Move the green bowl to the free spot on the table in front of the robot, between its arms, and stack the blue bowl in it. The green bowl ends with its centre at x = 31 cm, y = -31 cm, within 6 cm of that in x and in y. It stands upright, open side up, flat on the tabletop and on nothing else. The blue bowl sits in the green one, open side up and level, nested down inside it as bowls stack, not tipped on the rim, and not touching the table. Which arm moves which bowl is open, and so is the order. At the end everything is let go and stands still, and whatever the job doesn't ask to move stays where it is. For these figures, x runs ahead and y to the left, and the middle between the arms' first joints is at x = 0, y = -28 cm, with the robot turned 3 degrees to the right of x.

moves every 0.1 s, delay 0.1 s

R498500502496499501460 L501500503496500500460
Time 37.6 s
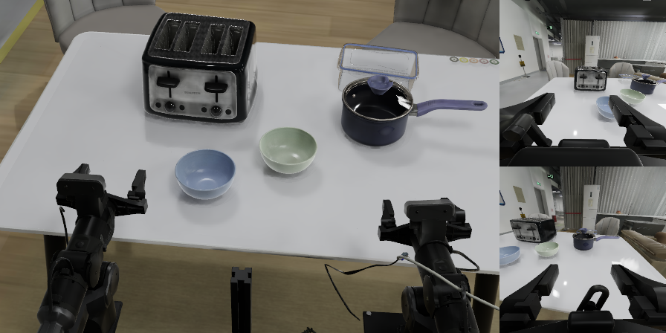C543 R576710456500517599600496500087 L439702471513498599599502487088

R497499505491499502460 L502500505492500500460
R494498510485498503467 L503500509487501500467
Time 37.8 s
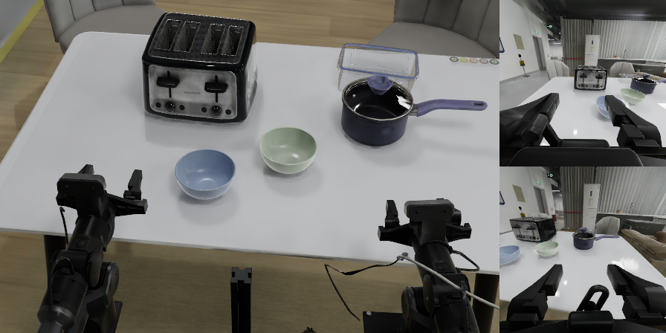C543 R576712457500520598600496501064 L439704471513501599599502487064

R492491514483497504487 L505493512485501499487
R490487518483497504500 L507486515485502498500
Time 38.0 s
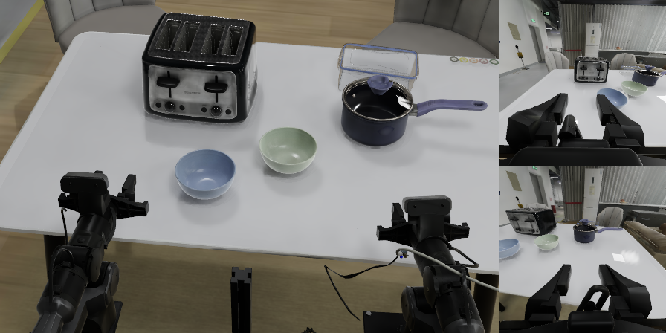C543 R575713458499530595600498502043 L440708472513512598599503487043

R489488521482497504500 L509484517485502498500
R488489524482497505500 L510487520485502498500
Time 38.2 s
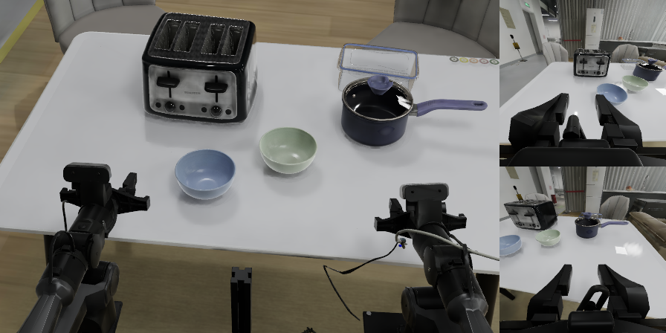C543 R574713460496541591600500504041 L440708474513522597599502486041

R487490527483497505500 L511488521485502497500
R485491531484497505500 L513490523485503496500
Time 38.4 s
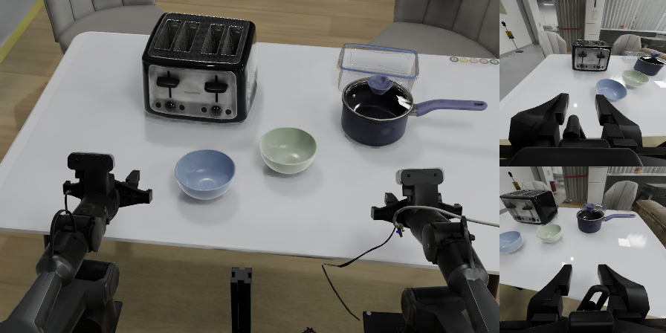C543 R572713464494551586600503505041 L442709477514533593599501485041

R483492533484497504500 L514491524485503496500
R482493537485497504500 L515493526485503496500
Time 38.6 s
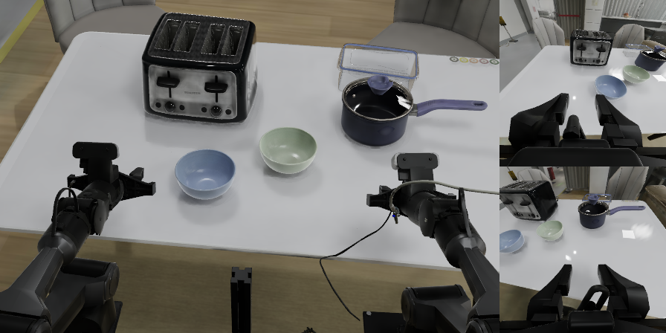C543 R570713469491559580600507506041 L443710479515543589599499484041

R481493540486497504500 L516494528486504497500
R481494541488497503500 L516495528487504496500
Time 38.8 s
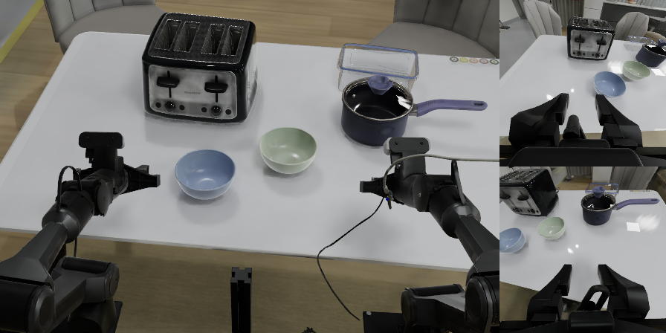C543 R567713474489567574599509507041 L445711483517552584598496483041

R480493541489497504500 L516495528488504496500
R484493532492497503500 L513492523492503496500
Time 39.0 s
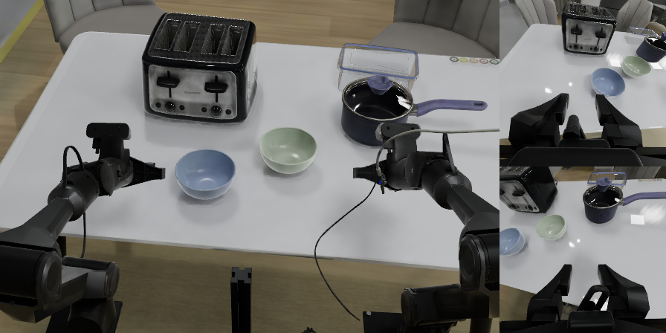C543 R564715483486574566599512508041 L448713487520561576598493480041

R483492532494497503500 L513492522493502496500
R481492534495497503500 L514494523493502496500
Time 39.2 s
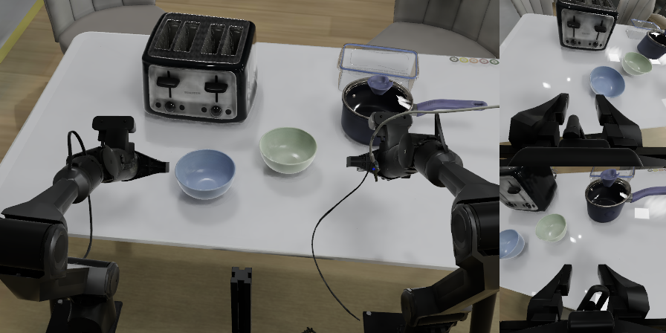C543 R562715487485576563599513508041 L449714489520565573598492480041

R481491533495497503500 L515494523493502496500
R481490535496497504500 L516494523493502495500
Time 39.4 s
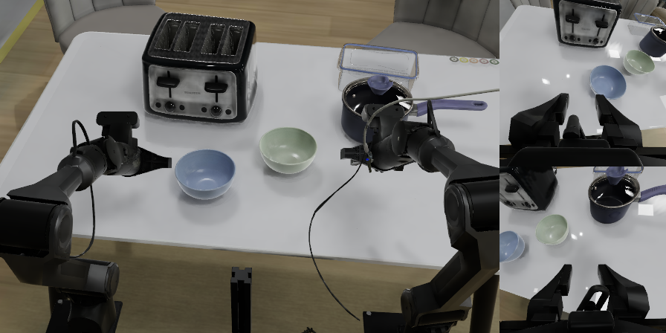C543 R560716493483579559599514509041 L450716492521569569598491480041

R480490535497497504500 L518495524493503495500
R479490536497497504500 L519495524493503494500
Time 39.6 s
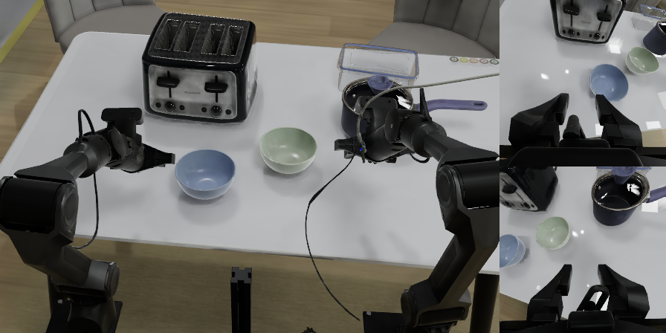C543 R557717499482581556598516509041 L452719496521573565597489480041

R477489536498496504500 L520496525494504494500
R477488537499496505500 L521496525494504494500
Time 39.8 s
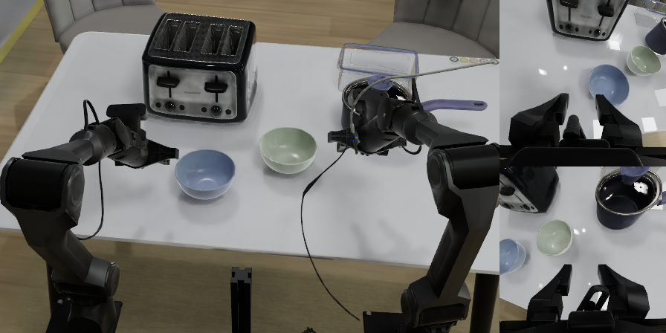C543 R555719506480582554598518509041 L453721499523576560597487480041

R477486535500496505500 L522496524494504494500
R476485534501496505500 L523497524494504494500
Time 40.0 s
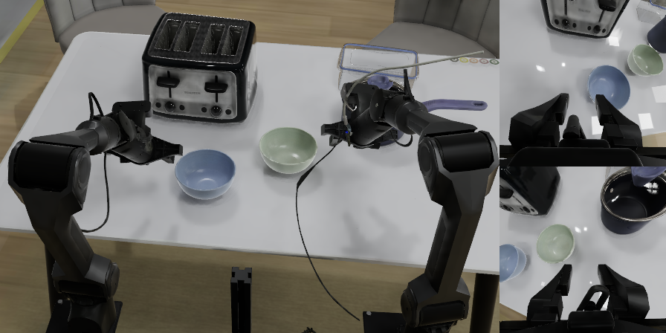C543 R552721513478583551597520510041 L455723503524579556597485479041

R477484531501496504500 L523496522495505493500
R479482527502497504500 L521495520496504493500
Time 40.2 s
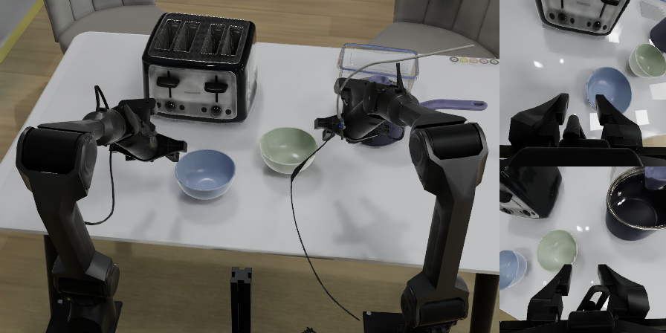C543 R549723519476583550597522511041 L457726507526581552596483479041

R482479520502497504500 L520491516497504494500
R484478515502498504500 L517488511498503494500
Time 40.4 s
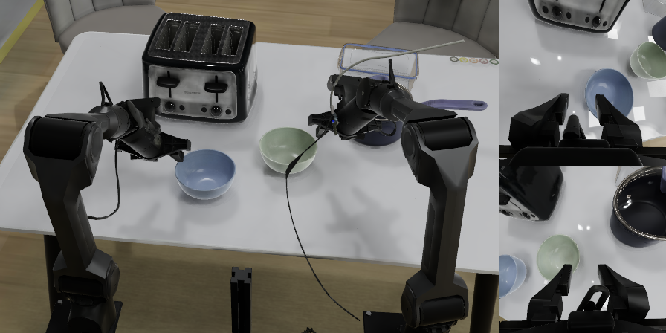C543 R545725525474584549597523512041 L459729510528583548596481479041

R486476511502498504500 L515485507499503494500
R488475509503498504500 L514483504500502494500
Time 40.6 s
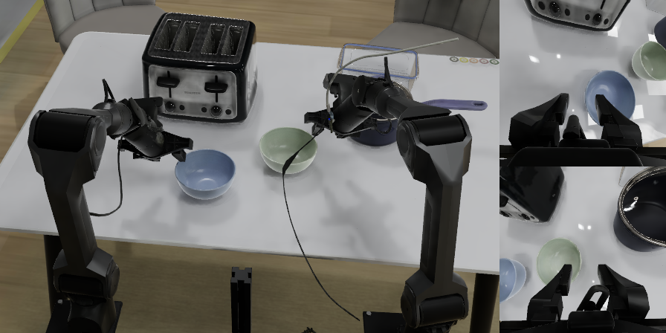C543 R544726527474584548596523513041 L460730511528584547596480479041

R489474506503498504500 L513481504501502495500
R490472505503498504500 L513480504501502495500
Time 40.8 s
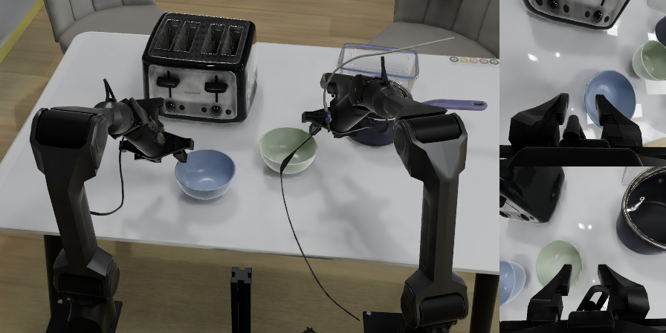C543 R543728529473584547596524512041 L460731512529584545595479479041

R490471505503498503500 L513480503501502495500
R490470504504498503500 L513481502501502495500
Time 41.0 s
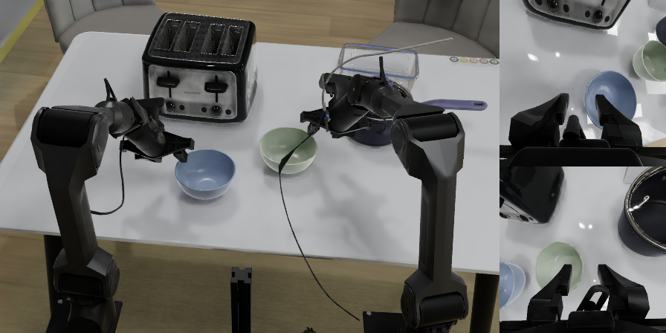C543 R543729530473584547596525512041 L460732512529585545595479479041

R490470504504498503500 L513481502501502495500
R492469502504498503500 L513480502501502495500
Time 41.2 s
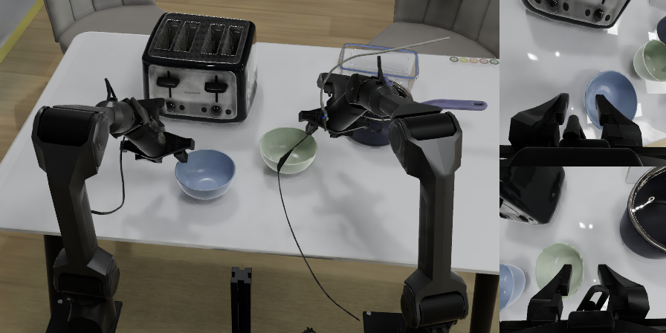C543 R542730531472584546596525513041 L461732512529585545595479479041

R493467501504498503500 L513478502502502495500
R494466499504498503500 L513477501502502495500
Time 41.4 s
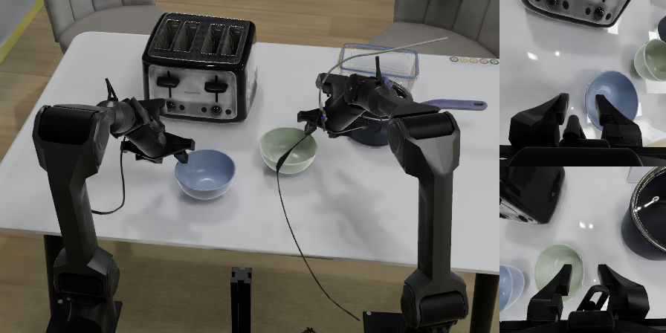C543 R541730532472584546596525513041 L461733512529585544595479479041

R495465498504498503500 L512477501502502495500
R495465498504498503500 L512477501502502494500
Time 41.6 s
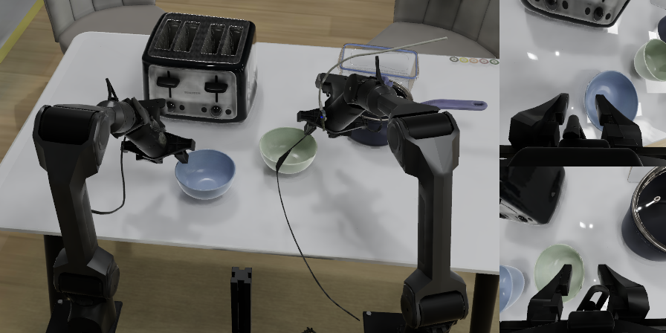C543 R541730532472584546596525513041 L461732512529585544595479478041

R495465498504498503500 L510480501502501495500
R496467498505499503500 L507485500502501497500
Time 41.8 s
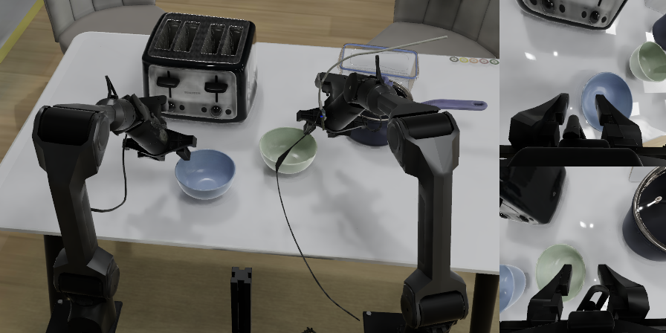C543 R540728532471584545596526514041 L463729513532584544594476478041

R498474499504500502500 L503491500
R499485500 L501496500
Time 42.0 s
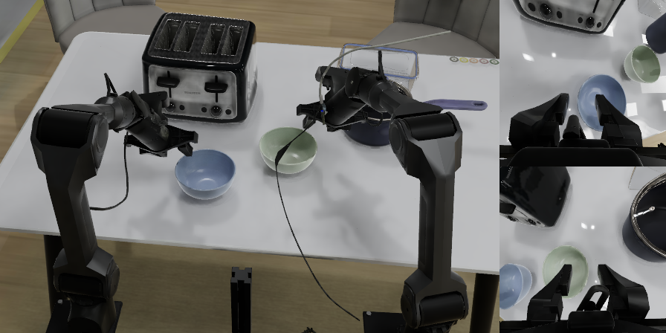C543 R540723532469582548595527515041 L464727513533583545594475477041

R499495500
R500500499
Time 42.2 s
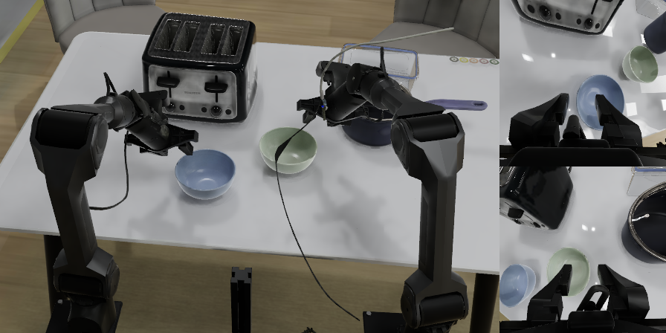C543 R540722532469582548595527515041 L464727513533583545594475476041

hold
hold
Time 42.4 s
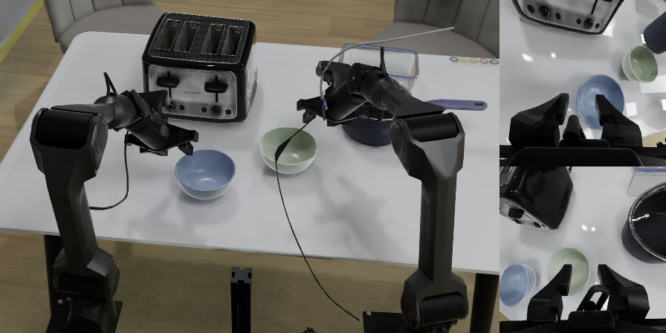C543 R540722532469582548595527515041 L464727513533583545594475476041

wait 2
R499515499 L500509501
R498526498 L500515502
R498527499 L499517502
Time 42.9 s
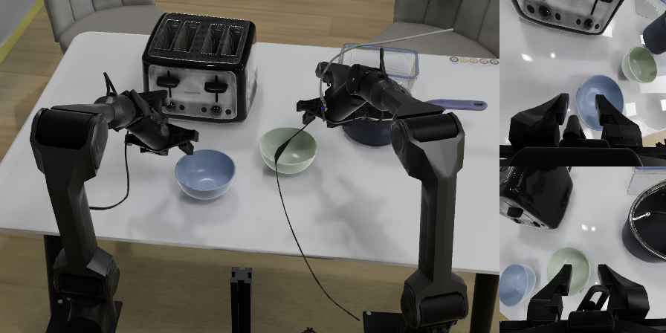C543 R540723531469582548595527515041 L464727513534582545594474476041

R498527501 L498521501
R499527502 L498521500
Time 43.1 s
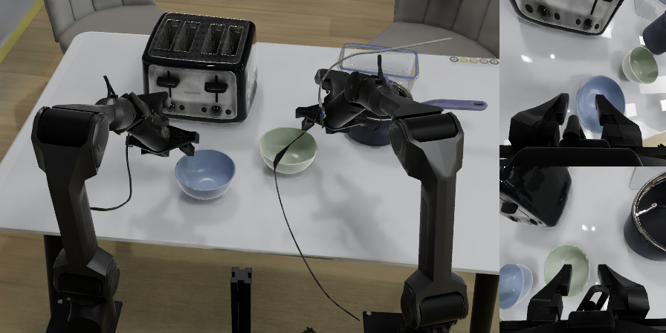C543 R539727531469582548595527514041 L464729514534582546594474476041

R499526501 L498520499
R499523501 L498518499
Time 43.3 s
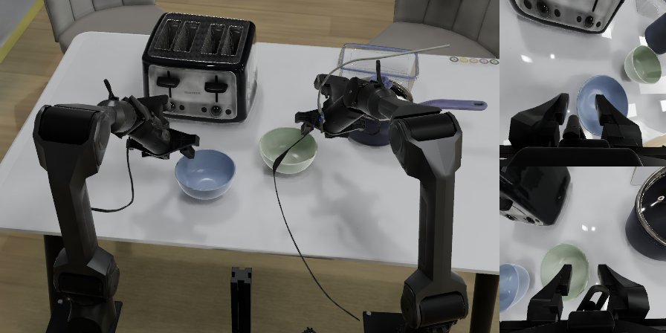C543 R539730531469582549595527514041 L464731514534582546594474476041

R499520501 L498516498
R499517501 L499514498
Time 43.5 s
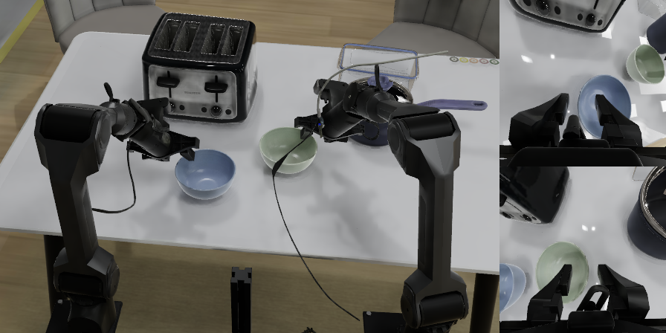C543 R539733531469582549595528514041 L464733514534582546594474476041

R500516501 L499514497
R500516500 L499513497
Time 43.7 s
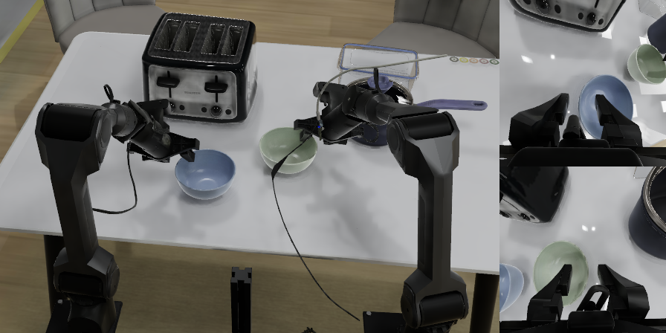C543 R539734531469581549595528515041 L464734514534582547594474476041

R500516500 L499514496
R500516500 L499513496
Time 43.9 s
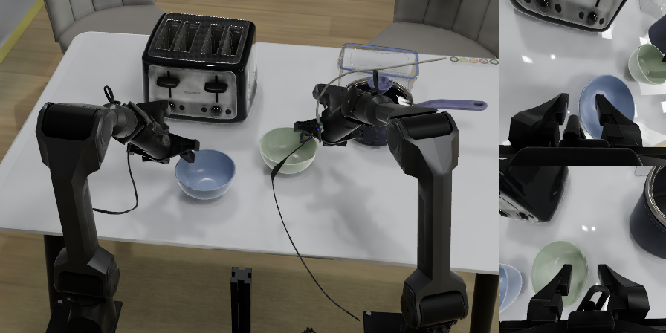C543 R539736531469581549595528515041 L464735514534582547594474477041

R500513500 L499512496
R500510500 L499510496
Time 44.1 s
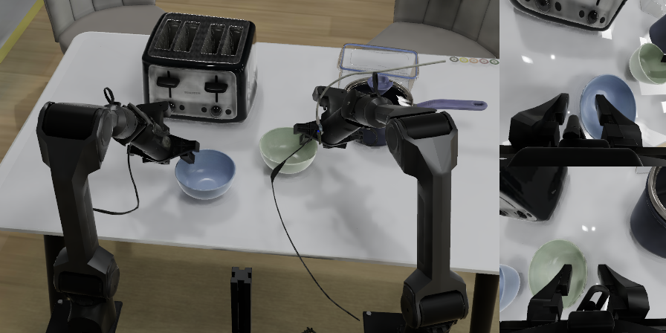C543 R539737531469581549595528515041 L464735514534581547594474477041

R500508500 L500509496
R500508500 L500509496497501501500
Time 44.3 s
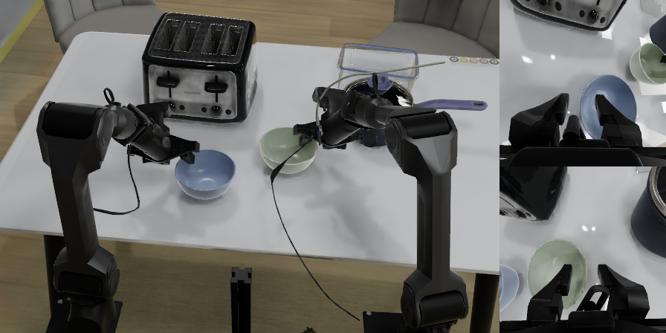C543 R539737531469581549595528515041 L464735515534581547594474477041

R500506499 L500509496497501501500
R501504499 L500507496
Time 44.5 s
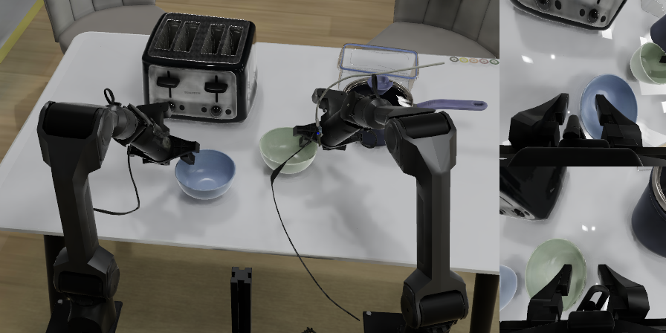C543 R539739531469582549595527515041 L464736514534582547594474477041

L500504496
L500503497
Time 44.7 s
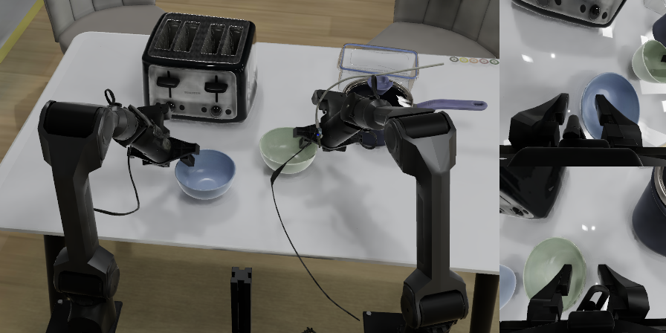C543 R539739530469582548595527515041 L464737514534582546594475477041

L500502498
hold
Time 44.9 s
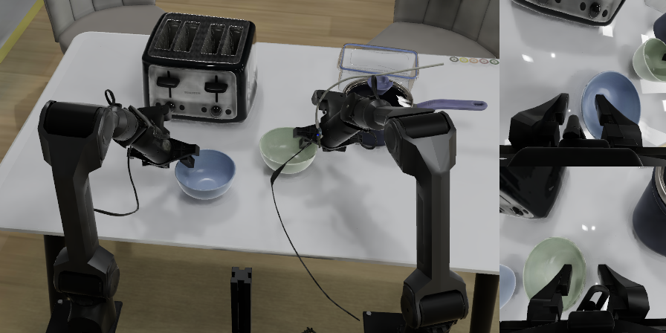C543 R539739530469582548595527515041 L464737514533583545594475476041

hold
hold
R500500500500500500460 L500500500500500500460
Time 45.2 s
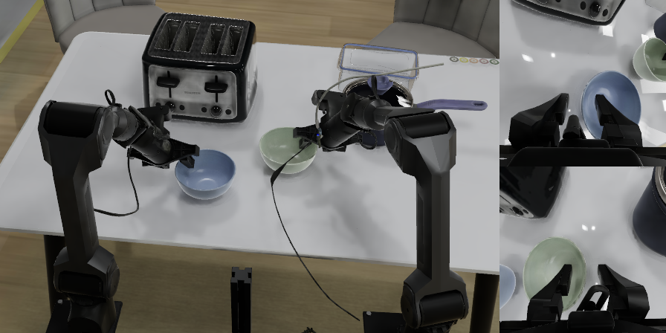C543 R539739530469582548595527515041 L464737514533583545594475476041

R500500500500500500460 L501500500500500500460
R500500500500500500474 L500500500500500500475
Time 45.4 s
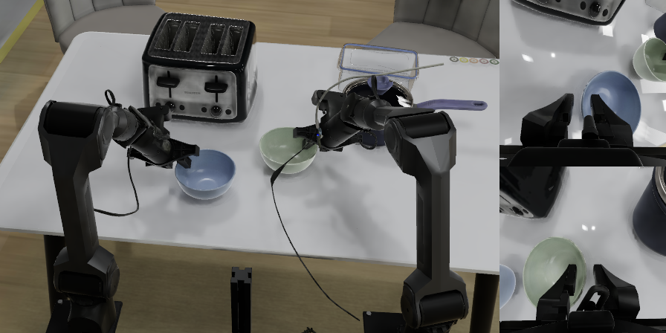C543 R539739530469582548595527515016 L464737514533583545594475476015

R500500500500500500495
hold
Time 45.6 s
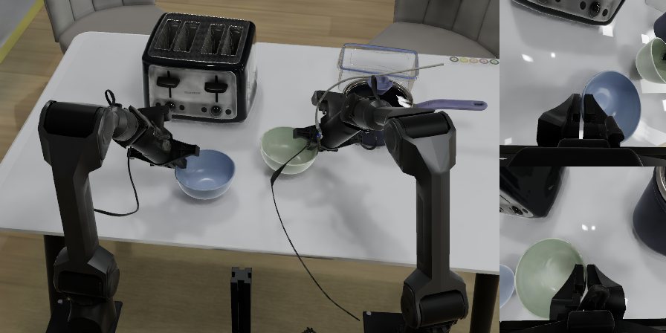C543 R539740530469582548595527515004 L464737514533583545594475476004

R500498501
R499498501
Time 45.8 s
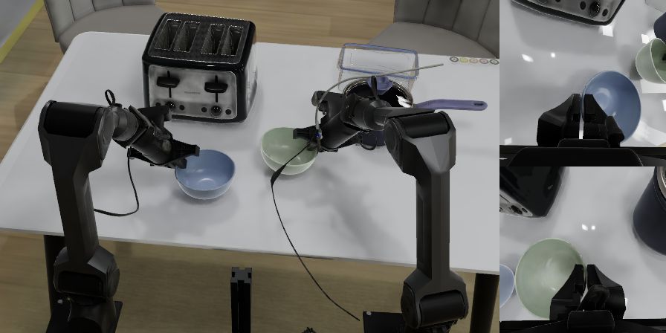C543 R539740530469582548595527515004 L464737514533583545594475476004

R499490501 L500486500
R500483501 L500472500
R500471501 L501450500
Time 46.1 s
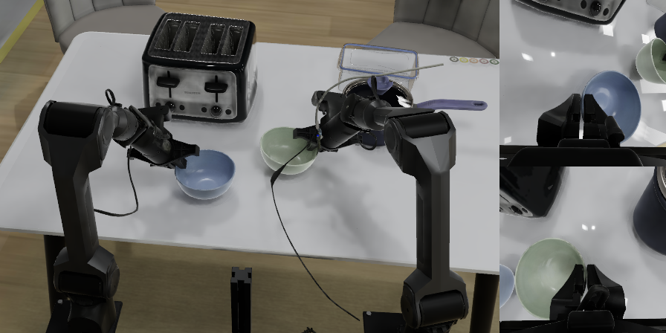C543 R539740530469582548595527515004 L464737513533584544594475477004

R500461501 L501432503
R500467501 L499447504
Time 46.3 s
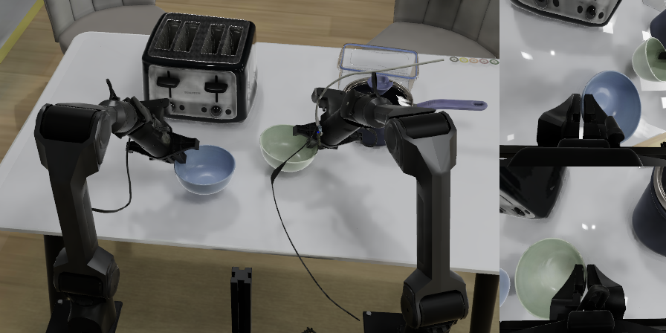C543 R538736530469582547595527515004 L464730512533584542594475476004

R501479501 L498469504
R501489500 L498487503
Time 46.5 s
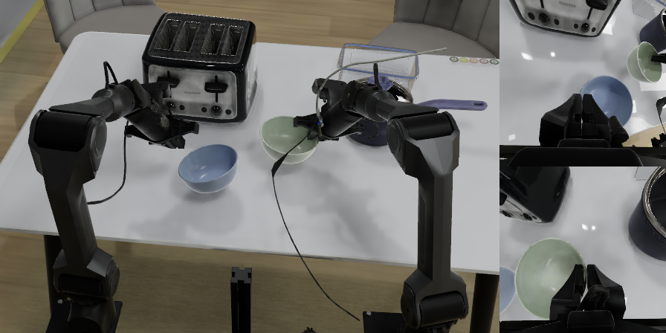C543 R538732531469582548595527515004 L464722513533584543594475475000

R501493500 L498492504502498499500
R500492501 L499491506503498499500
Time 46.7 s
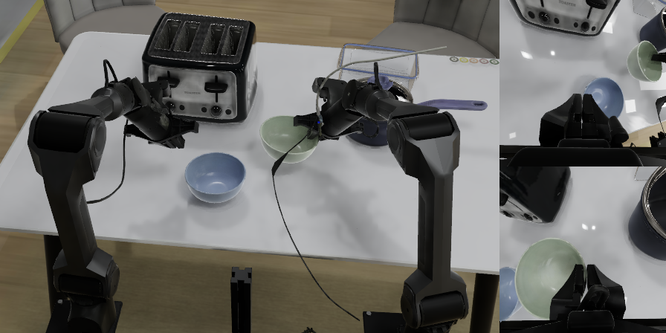C543 R538732530469582547595527515004 L464722512533585542594475476000

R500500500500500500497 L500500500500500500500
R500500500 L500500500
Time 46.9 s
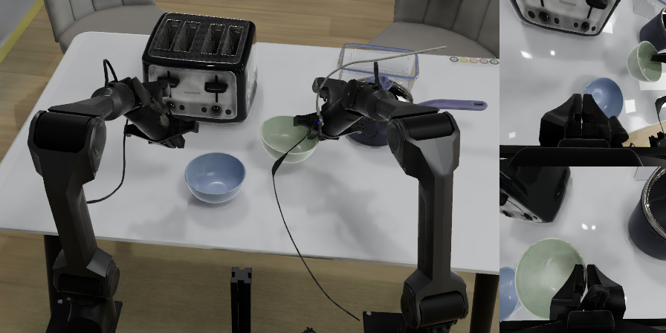C543 R538731530469583547595527515004 L464721512533585542594475476000

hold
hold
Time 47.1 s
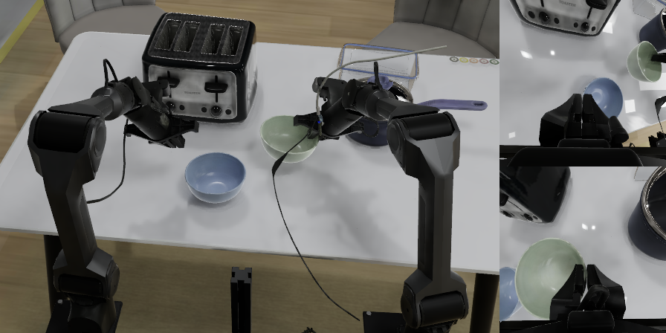C543 R538731530469583547595527515004 L464721512533585541594475476000

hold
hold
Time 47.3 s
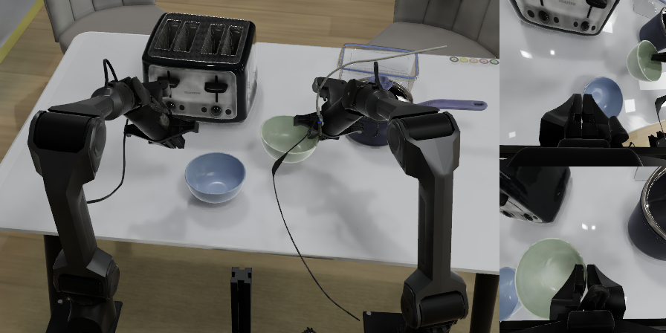C543 R538731530469583547595527515004 L464721512533585541594475476000

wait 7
R498499488500499499497 L506504500501500499540
R496498475500498498497 L511508500501501499540
R494499464501496496497 L513516500502501499529
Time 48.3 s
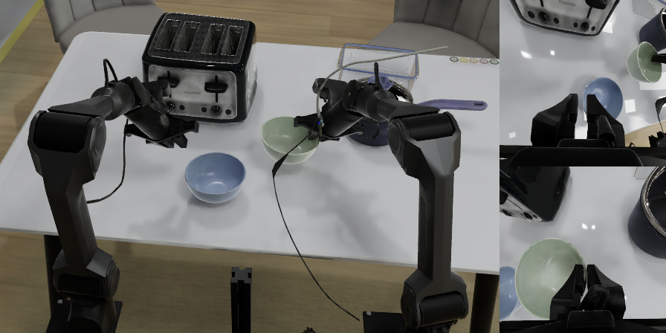C543 R538731527469583546595527515004 L465721512534584542594475475032

R492500460502494495497 L513524499501501498508
R493502459502494494497 L512529499501501498500
